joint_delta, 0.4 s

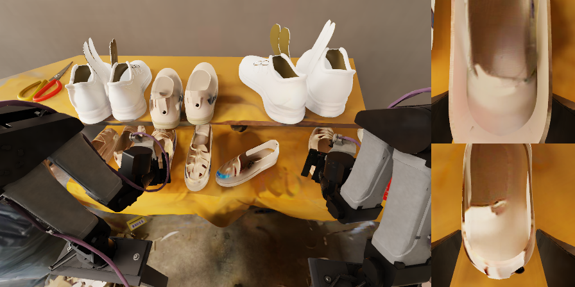R joints 13 118 12 82 25 11, 337 -303 29, 90 -23 -37, -25 -97 0, 85. L joints -20 95 6 51 -23 -16, 275 272 27, 82 12 -56, 14 -99 0, 80. Camera -80 -5 609, 65 10 -76, 11 -99 -4

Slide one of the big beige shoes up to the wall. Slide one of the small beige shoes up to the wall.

R501502498503492490485 L500495508497498503484
